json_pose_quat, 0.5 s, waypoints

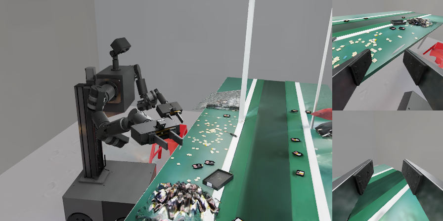R 568 -1003 391, 63 -78 0, -78 -63 -1, 49. L 496 -104 99, 56 -71 -42, -78 -62 1, 53. Base. Head -21 47. Camera 668 -1871 824, -13 93 -34, 99 14 0
{"right": {"position": [0.568, -1.003, 0.391], "rotation": [0.304, 0.635, -0.308, 0.640], "gripper": 0.049}, "left": {"position": [0.496, -0.104, 0.099], "rotation": [0.238, 0.761, -0.362, 0.483], "gripper": 0.053}, "base": [0.000, 0.000, 0.000], "head": [-0.359, 0.818]}

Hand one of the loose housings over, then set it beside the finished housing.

{"right": {"rotation": [0.304, 0.631, -0.305, 0.645], "gripper": 0.048}, "left": {"position": [0.496, -0.104, 0.100], "rotation": [0.240, 0.761, -0.361, 0.483]}, "base": [0.024, -0.003, 0.022], "head": [-0.358, 0.817]}
